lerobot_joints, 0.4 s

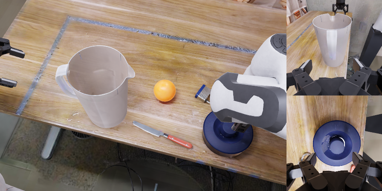R joints 0 -5 8 -153 2 148 53, 412 -190 139, 0 0 -100, -100 2 0, 75. L joints -4 6 58 -132 -44 85 105, 345 422 256, 19 -85 -50, -98 -22 0, 85. Camera 18 -5 891, 46 11 -88, 24 -97 0
{"right_j1.pos": 0.4, "right_j2.pos": -5.4, "right_j3.pos": 8.1, "right_j4.pos": -152.9, "right_j5.pos": 2.0, "right_j6.pos": 147.5, "right_j7.pos": 52.8, "right_grip.pos": 88, "left_j1.pos": -4.2, "left_j2.pos": 5.6, "left_j3.pos": 57.7, "left_j4.pos": -131.8, "left_j5.pos": -44.1, "left_j6.pos": 84.9, "left_j7.pos": 105.0, "left_grip.pos": 100}

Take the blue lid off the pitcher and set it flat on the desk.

{"right_j1.pos": 0.7, "right_j2.pos": -9.6, "right_j3.pos": 8.7, "right_j4.pos": -152.6, "right_j5.pos": 2.1, "right_j6.pos": 143.0, "right_j7.pos": 52.6, "right_grip.pos": 100, "left_j1.pos": -4.2, "left_j2.pos": 5.7, "left_j3.pos": 57.7, "left_j4.pos": -131.8, "left_j5.pos": -44.1, "left_j6.pos": 84.8, "left_j7.pos": 104.9, "left_grip.pos": 100}
